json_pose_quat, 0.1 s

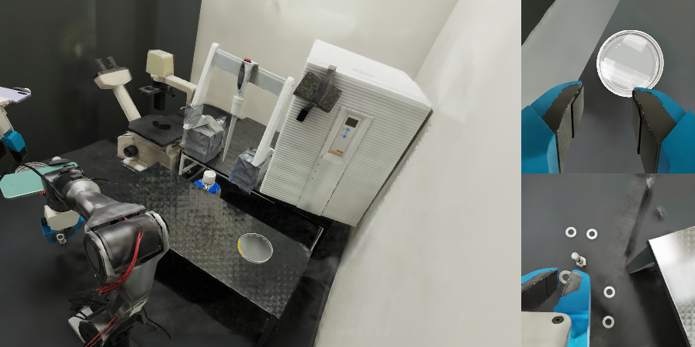R 131 30 70, 20 41 -89, 91 -42 1, 16. L 250 383 97, 27 13 -95, 39 -92 -1, 44. Camera -242 -525 782, 82 19 -54, 38 -88 27
{"right": {"position": [0.131, 0.030, 0.070], "rotation": [0.121, -0.817, -0.527, -0.201], "gripper": 0.016}, "left": {"position": [0.250, 0.383, 0.097], "rotation": [0.036, -0.969, -0.194, -0.148], "gripper": 0.044}}

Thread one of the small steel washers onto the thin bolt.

{"right": {"position": [0.137, 0.032, 0.081], "rotation": [0.136, -0.813, -0.523, -0.217], "gripper": 0.002}}
